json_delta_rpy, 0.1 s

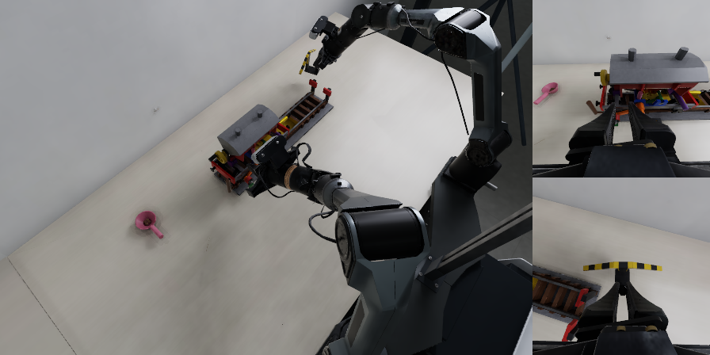R 541 -362 88, 49 11 -87, 24 -97 0, 13. L 415 88 124, 86 -3 -50, -3 -100 0, 22. Camera 103 413 797, 34 -40 -85, -76 -65 0

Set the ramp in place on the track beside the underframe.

{"right": {"grip": 0.00}}
